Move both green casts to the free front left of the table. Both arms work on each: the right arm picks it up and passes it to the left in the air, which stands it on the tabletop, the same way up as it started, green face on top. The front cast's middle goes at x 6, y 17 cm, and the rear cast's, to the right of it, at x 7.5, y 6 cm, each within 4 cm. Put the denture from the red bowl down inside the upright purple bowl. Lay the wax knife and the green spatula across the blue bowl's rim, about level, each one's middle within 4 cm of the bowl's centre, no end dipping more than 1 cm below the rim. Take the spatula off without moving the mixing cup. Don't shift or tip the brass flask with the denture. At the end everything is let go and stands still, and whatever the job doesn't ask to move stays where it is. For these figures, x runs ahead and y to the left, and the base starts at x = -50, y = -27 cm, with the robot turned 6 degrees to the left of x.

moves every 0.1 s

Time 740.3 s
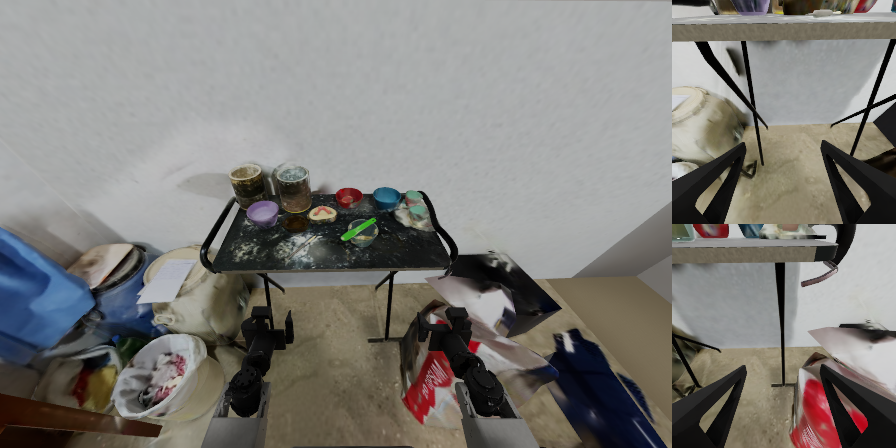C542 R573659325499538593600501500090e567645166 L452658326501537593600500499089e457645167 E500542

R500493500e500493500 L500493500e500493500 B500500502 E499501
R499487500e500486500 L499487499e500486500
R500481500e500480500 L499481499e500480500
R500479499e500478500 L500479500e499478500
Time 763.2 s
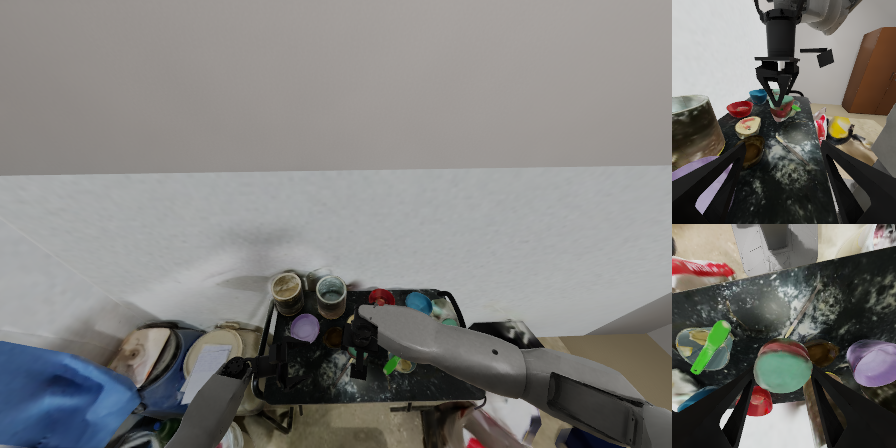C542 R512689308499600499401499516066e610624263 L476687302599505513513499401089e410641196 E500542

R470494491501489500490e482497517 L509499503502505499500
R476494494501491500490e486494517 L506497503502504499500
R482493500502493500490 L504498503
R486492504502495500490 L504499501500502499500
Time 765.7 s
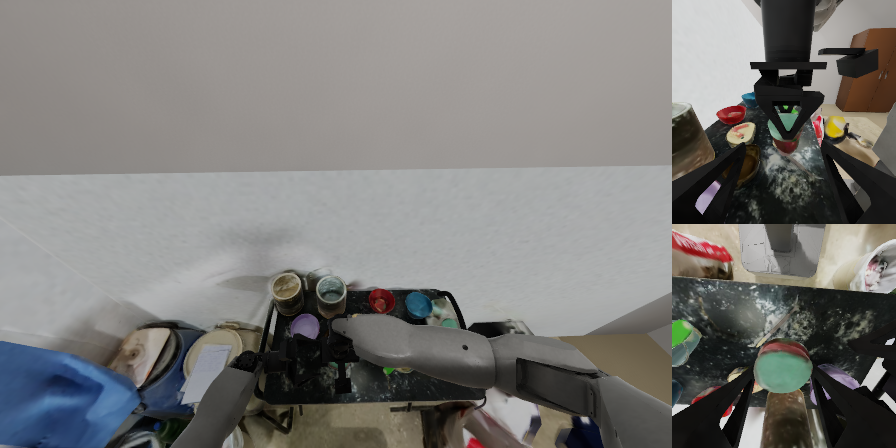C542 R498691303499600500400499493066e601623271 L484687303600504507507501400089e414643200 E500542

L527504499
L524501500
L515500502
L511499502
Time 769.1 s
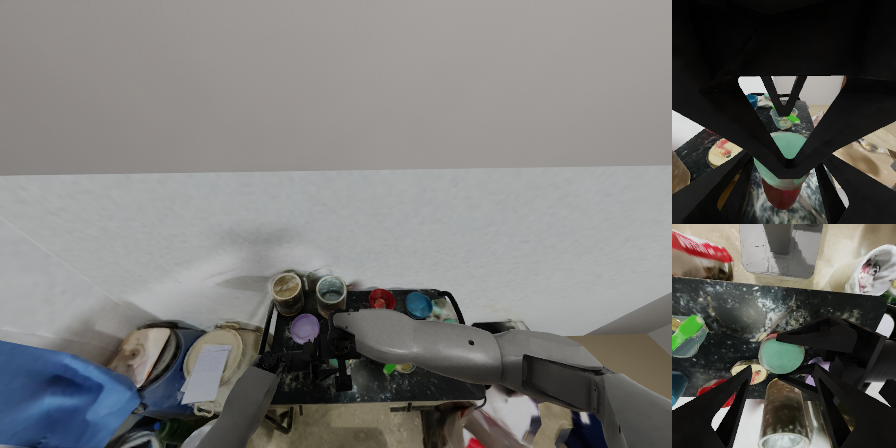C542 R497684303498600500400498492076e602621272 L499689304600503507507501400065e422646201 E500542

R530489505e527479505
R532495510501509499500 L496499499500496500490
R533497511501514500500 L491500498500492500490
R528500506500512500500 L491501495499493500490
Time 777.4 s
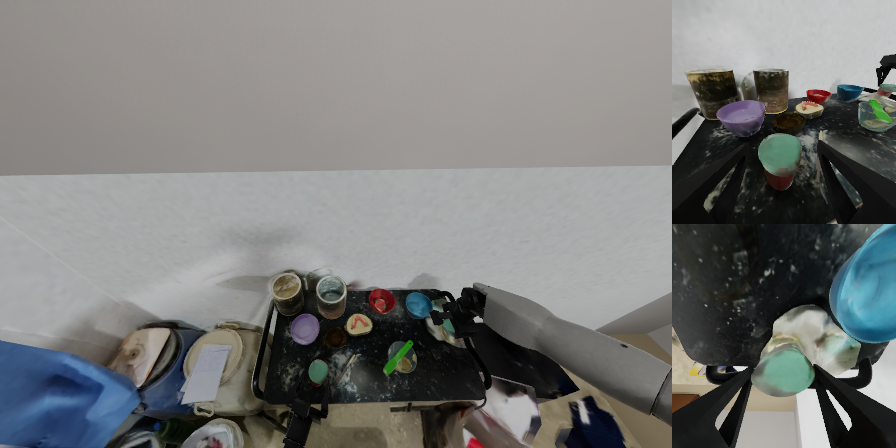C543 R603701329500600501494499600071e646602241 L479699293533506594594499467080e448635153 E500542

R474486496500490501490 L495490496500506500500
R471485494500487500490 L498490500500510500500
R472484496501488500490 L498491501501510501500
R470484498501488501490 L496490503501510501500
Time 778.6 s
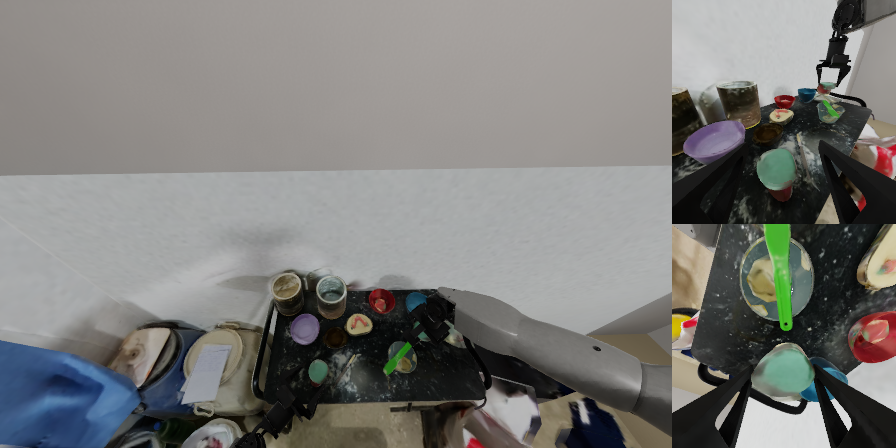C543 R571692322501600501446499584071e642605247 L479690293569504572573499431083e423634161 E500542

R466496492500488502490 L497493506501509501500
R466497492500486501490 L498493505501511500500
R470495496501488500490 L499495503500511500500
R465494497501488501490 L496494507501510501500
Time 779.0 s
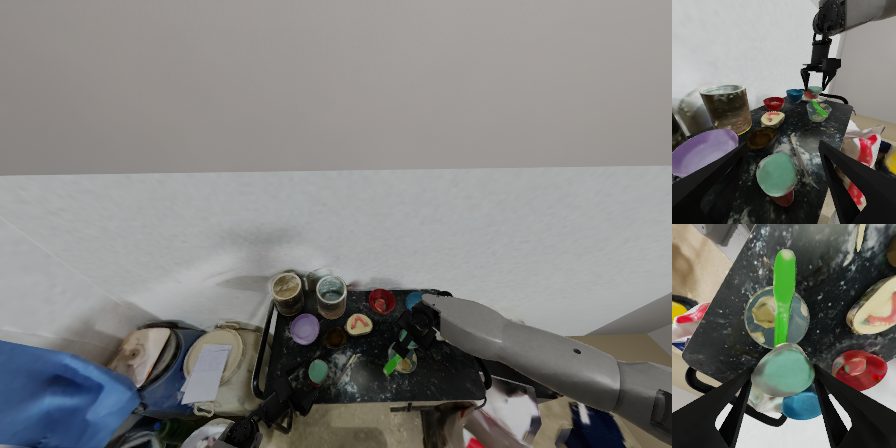C543 R559693317500600499432500573071e638608249 L479688294579504561561499421084e416635167 E500542

R462494495501486501490 L496494508501511501500
R467495496501488501490 L498495507500510500500
R466495495501488501490 L497496509500510500500
R465495494501486500490 L497497509500512500500
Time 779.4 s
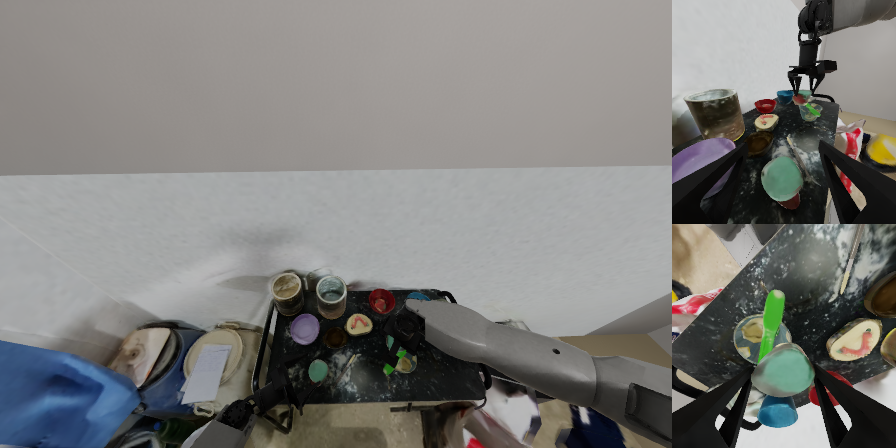C543 R546693314500600500419500558071e632612254 L478687296588503547547499412084e409635176 E500542

R468495496501488500490 L496498509501510501500
R464494496500488501490 L494496511501509501500
R464495494500486501490 L496497509501511500500
R468495497501488501490e481510509 L498499507500510500500
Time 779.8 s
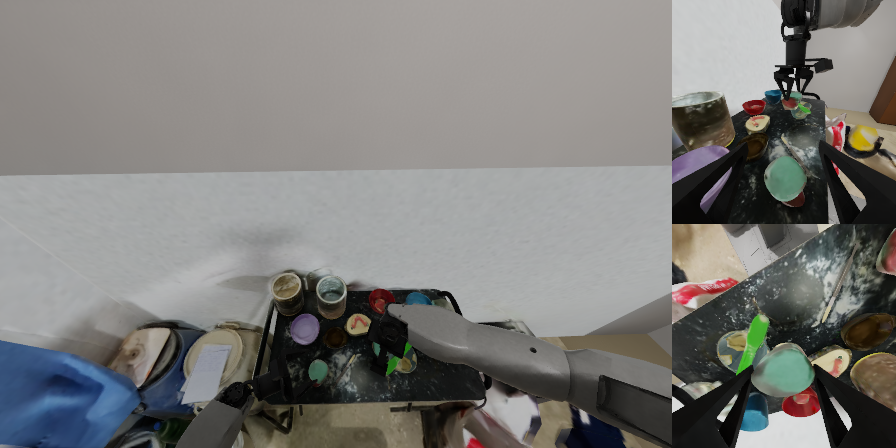C543 R533692311500600499409500542071e625615259 L477687299594504533533499406084e405636186 E500542

R467495496501488501490e479510509 L497498510501509500505
R465497493501486500490 L498497509501511500505
R468498493500488501490 L498498508501510500500
R466497493500488501490 L500496509501509500500
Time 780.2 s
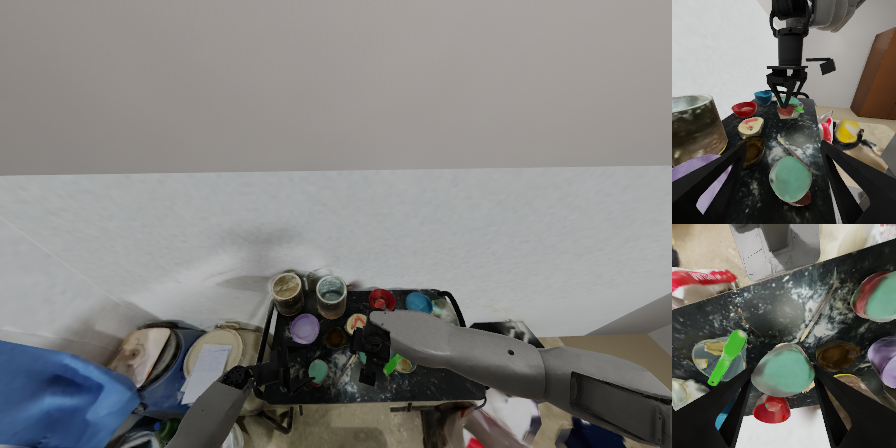C543 R520692306499600499403499525071e617619262 L477687301598503519519500402088e403637195 E500542

R465494497501487500490 L503497507501510500500
R470495498501488500490 L504498505500508500500
R468495496501489501490 L503497506501504500500
R474496497501491501490 L504497503501503500500
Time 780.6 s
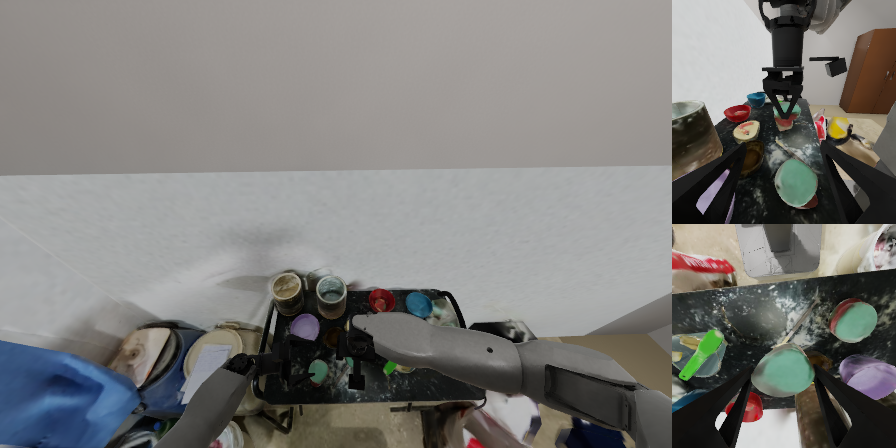C543 R509692304499600499400499509071e610621267 L478686303599503510510501401088e403638201 E500542

R477496498501492501490 L504499500500503500500
R481496499500493500490 L504499500
R486496501501495500490 L502499501500502500500
R489496501501496500490 L504498501
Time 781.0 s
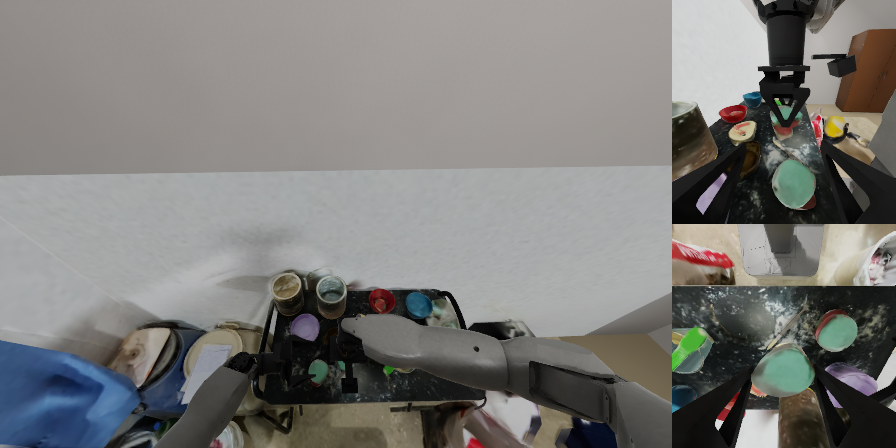C543 R503692303499600499400499500071e605622269 L479687302600503507507501400088e403638202 E500542

R490497501501497500490e494494510 L505499501
R490497500500497500490e494494510 L506498501
R490495502501497501490 L507499501
R490495503501497501490 L506499501
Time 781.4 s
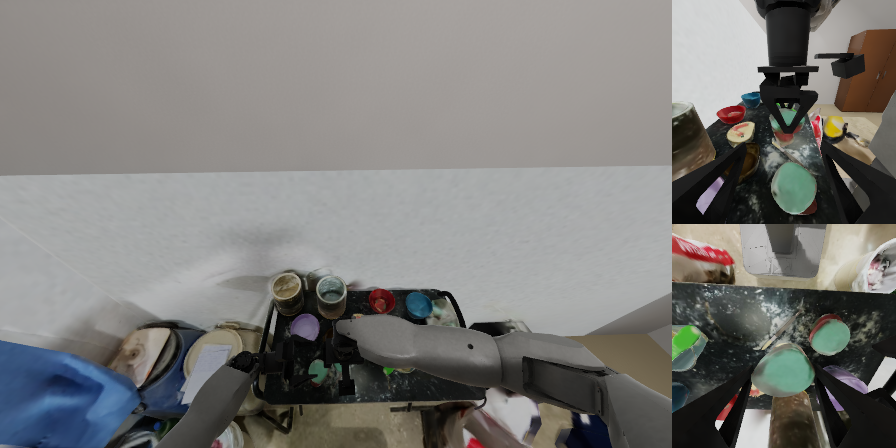C543 R500692302500600499400500495071e603621271 L481687302600503506506501400088e404639203 E500542

R491496501 L506498501
R492497501500498500490 L504498501
R495497502 L503498500
R498497503 L502498501
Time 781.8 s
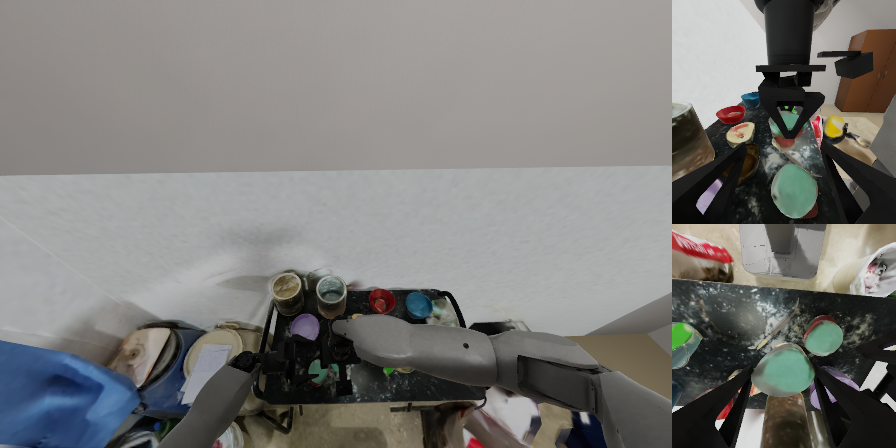C543 R498692302499600499400499493071e601621272 L481687303600503506506500400088e405639203 E500542

R500497503 L502499501
R500497502 L502499500
R499497502 L502498500
R500498501 L501498500
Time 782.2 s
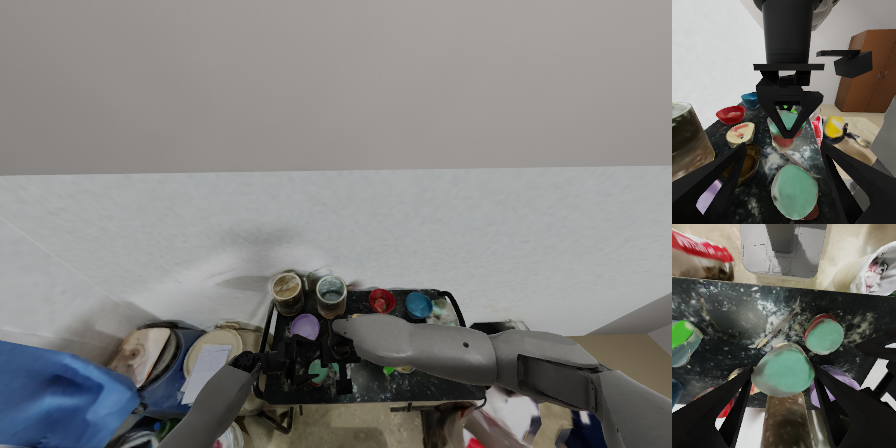C543 R498691302500600500400500493071e601621273 L482687303600503506506500400088e405639203 E500542

hold
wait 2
L511501500
L521504499
L527503500500499499500
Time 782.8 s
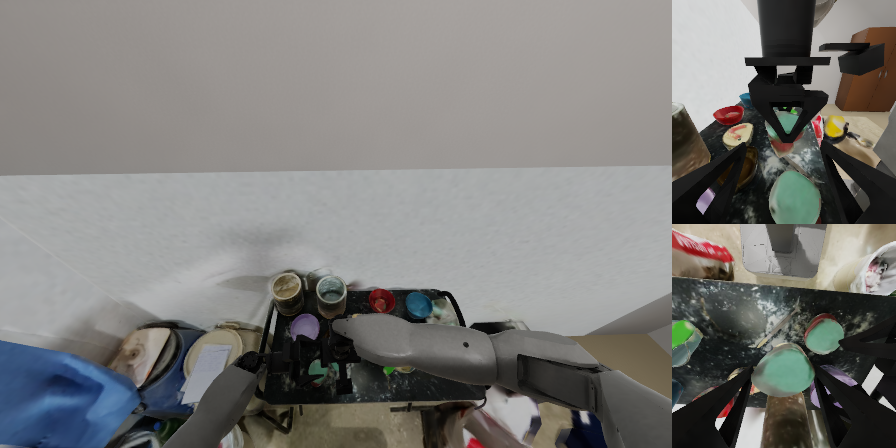C543 R498691302500600500400500493071e601621273 L487688302600504507507501400088e407640203 E500542

L525501501
L518500501
L513499502
L510498503
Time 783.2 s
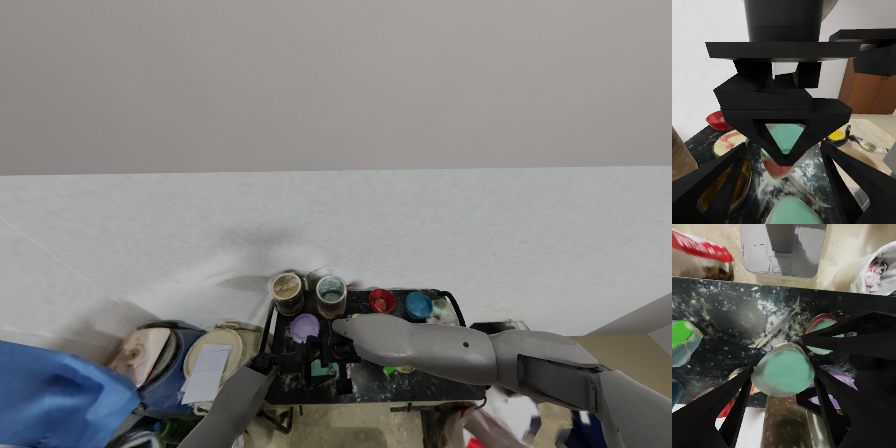C543 R498691302500600500400500493071e601621273 L494689303600503507507500400088e411642203 E500542

L509498502
L508498501
L507498500
L506499501
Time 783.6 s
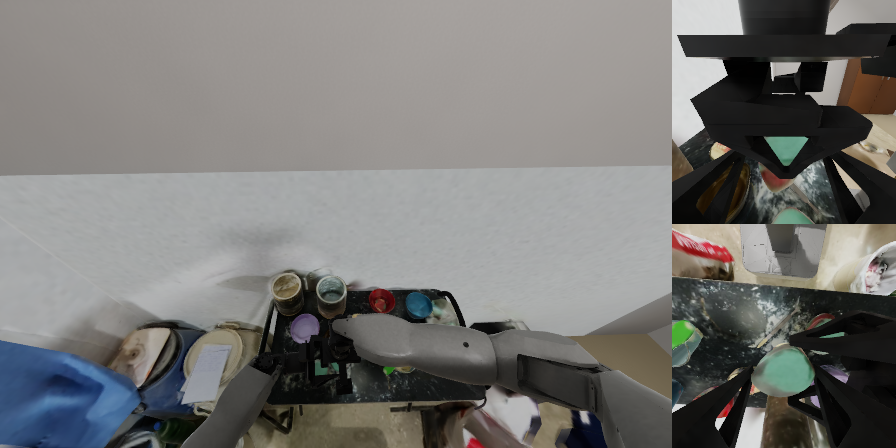C543 R498691302500600500400500493071e601621273 L497689303600503507507500400088e413643204 E500542

L506499502
L507499502
L505499501
L502499500500500500460
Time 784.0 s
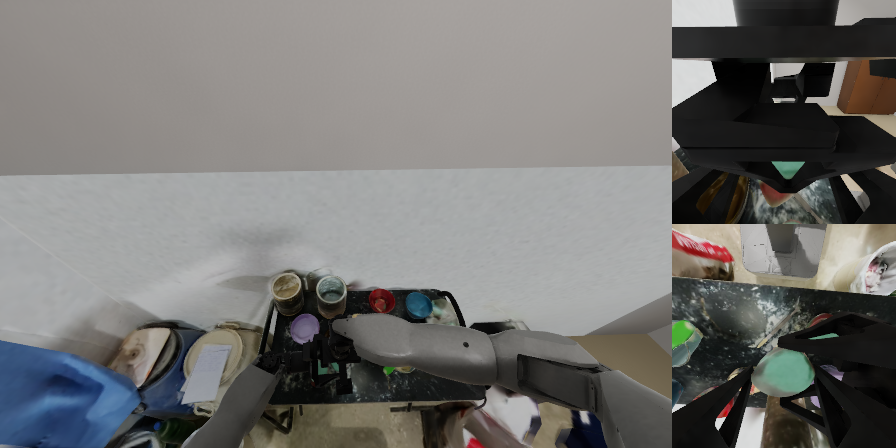C543 R498691302500600500400500493071e601621273 L499689303600503507507501400081e414643204 E500542

L499499500500500500460
L499500500500500500460
L499500501500500500460
L499499501500500500460
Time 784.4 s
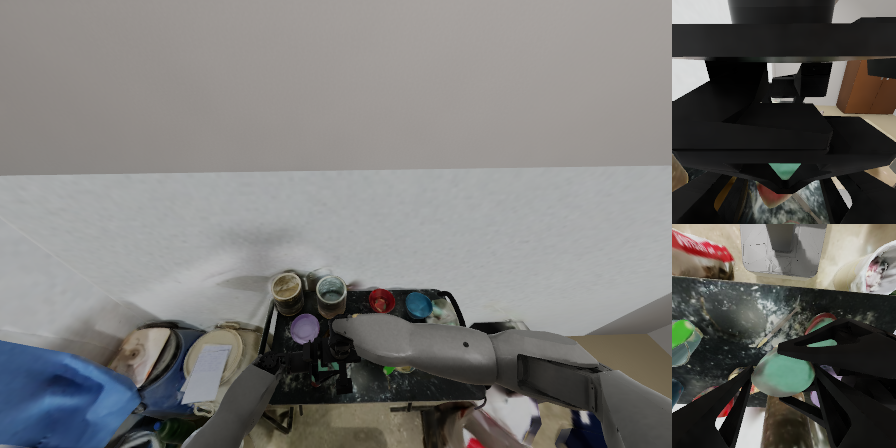C543 R498691303500600500400500493071e601621273 L499689303600503507507500400069e414643204 E500542

L499499501500500500460
hold
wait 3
R500499500500500500514
R499499500500500500511
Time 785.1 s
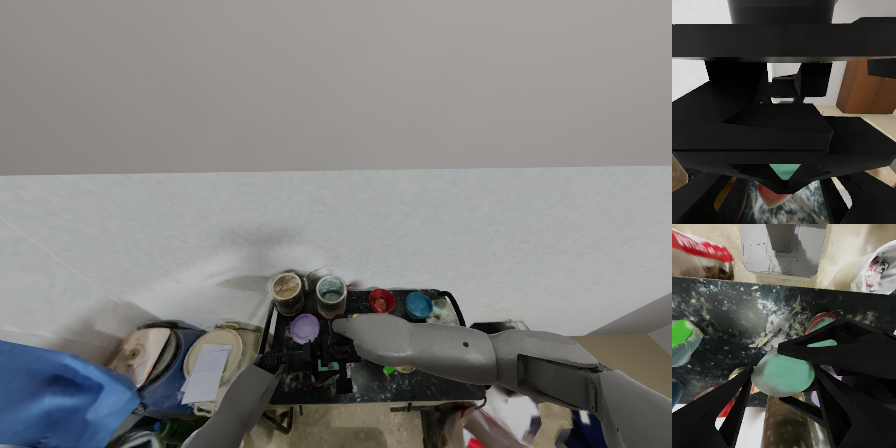C543 R498691303500600500400500493072e601621273 L499689303600503507507501400069e414643204 E500542

R500491500500500500510
R500482500 L500498500
R504478502 L500497500
R509478504 L500497500
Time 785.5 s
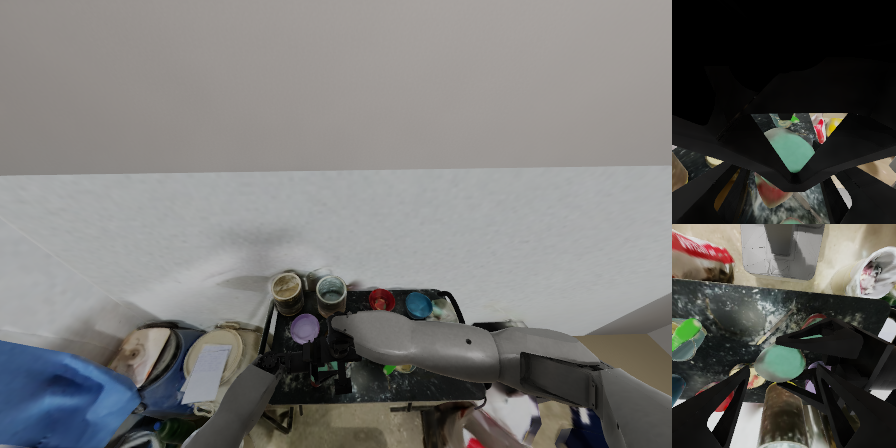C543 R497685302499600499400499491081e602619274 L499689303600503507507500400069e414643204 E500542

R519483505e519482507 L491497499500495500490
R524486505e523480506 L482497498500490500490
R517491506 L475500494499485501490
R508496505 L474504489498483501490
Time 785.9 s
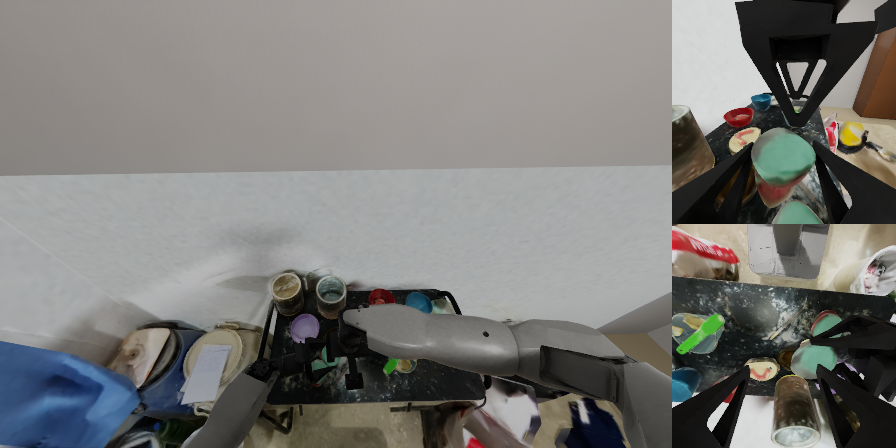C543 R504681303500600500400500492081e608615275 L492688305597503524524501403069e412642196 E500542

R499503498499505501495 L475504487498483500490
R494507493498510501495 L475502488499483500490
R494512492496515502489e496505496 L473501490499483501490
R496516494495517502492e497505495 L474500491499483500490
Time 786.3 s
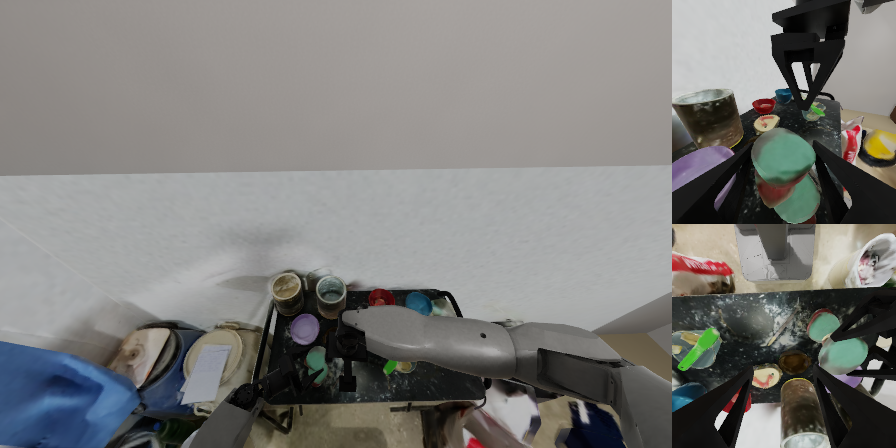C543 R502682301497600497400498505072e608616274 L481689303589505545545500411069e410638183 E500542

R500518499495518501488 L475501490500483500490
R501520500495519501492 L475501491500482500490
R500523497495519501488 L475501490499482500490
R500525495495518501492 L475500490499482499490
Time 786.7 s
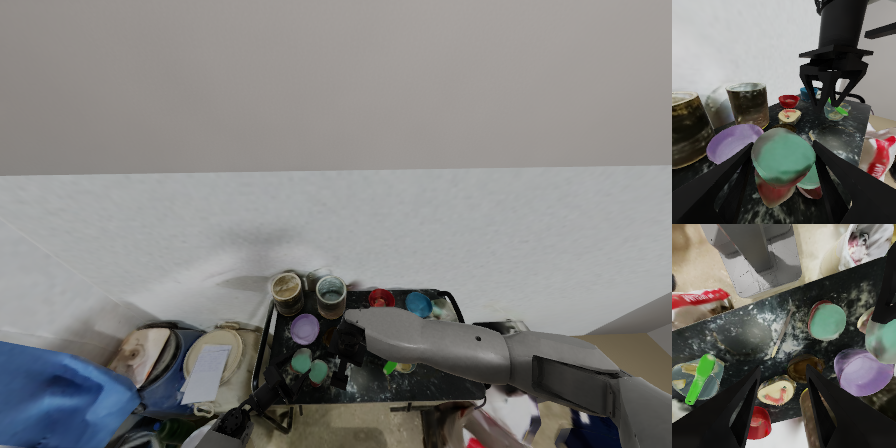C543 R502691302493599491406497534053e607620270 L468689302572505569569500428069e414635169 E500542

R500525496495518501488 L475500491500482499490
R500525497495519502493 L476500492500482500490
R500523498495518502489 L480503493499482500490
R501523497495516501493 L483504493499483500490
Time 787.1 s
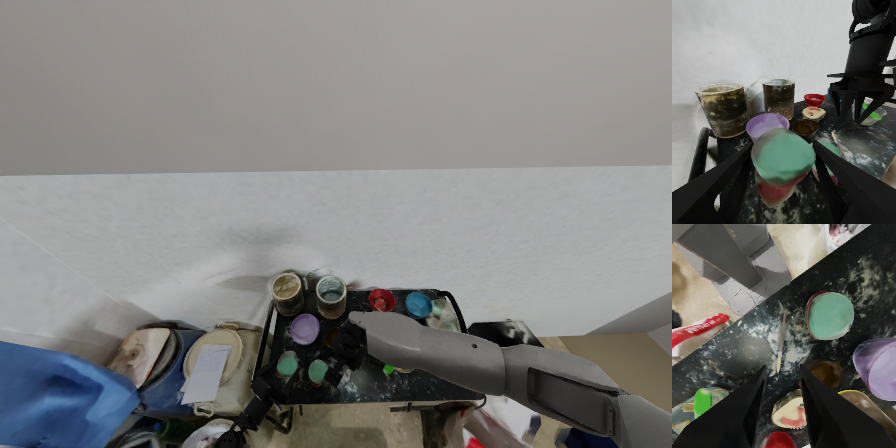C543 R502700302488598487418497557038e605625264 L457690300551506586586500449069e422633159 E500542

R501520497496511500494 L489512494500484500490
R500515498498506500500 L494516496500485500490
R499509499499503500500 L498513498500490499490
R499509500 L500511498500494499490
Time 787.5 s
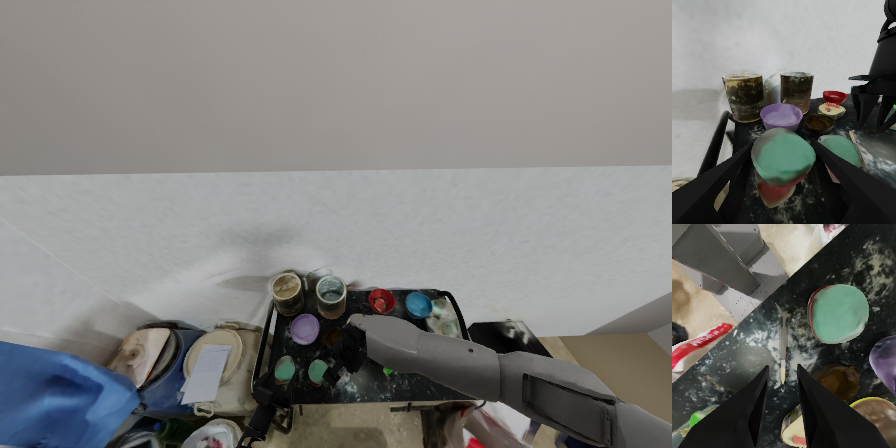C543 R502705301486598485423499564034e604627262 L455695299536507593593499464069e432634156 E500542

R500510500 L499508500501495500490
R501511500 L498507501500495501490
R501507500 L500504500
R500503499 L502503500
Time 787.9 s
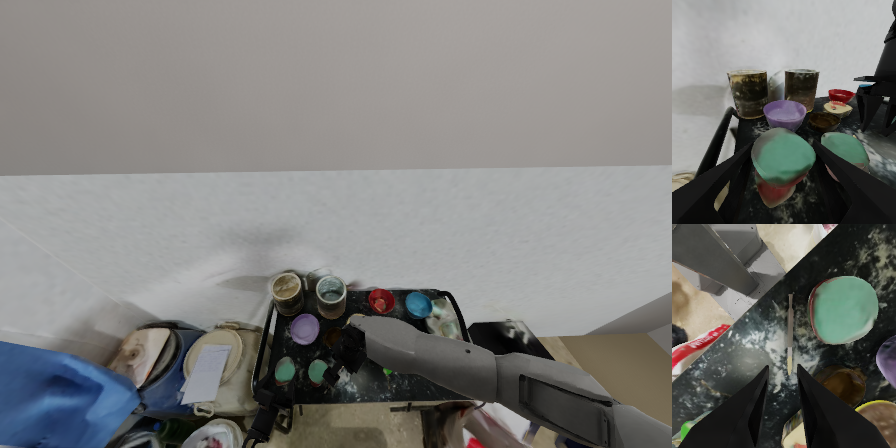C543 R502708301486598485424499565034e603628261 L455698298531507595595500469069e436635156 E500542

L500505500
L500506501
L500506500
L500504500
